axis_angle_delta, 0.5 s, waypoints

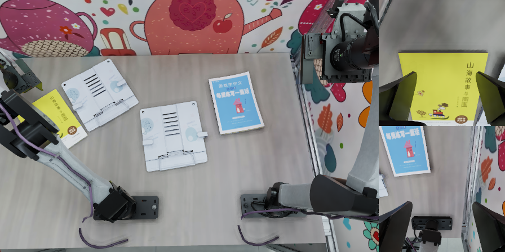R 276 -278 319, 48 1 -88, 1 -100 0, 87. L 379 592 69, 31 24 -92, 62 -78 1, 87. Camera -23 28 810, 35 0 -94, -2 -100 -1

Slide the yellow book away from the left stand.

left position: 3.7 0.7 -3.4; rotation: 0.60 -0.73 -0.32 0.8
